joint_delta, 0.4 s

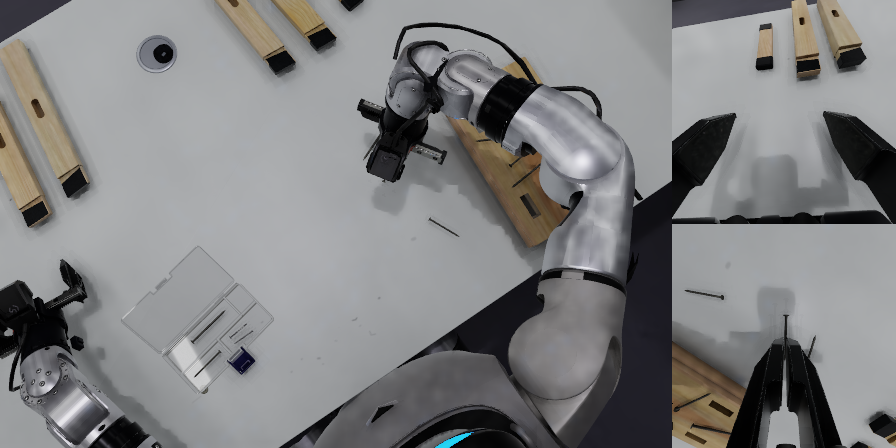R joints -59 -61 72 27 8 -21 75, 274 -194 44, -16 20 -97, 85 52 -3, 1. L joints -25 27 7 28 -5 30 -20, 415 278 33, 84 -1 -53, -8 -99 -10, 85. Camera 142 -9 773, 14 -10 -98, -58 -81 0

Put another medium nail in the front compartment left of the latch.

R494502493505505495503499
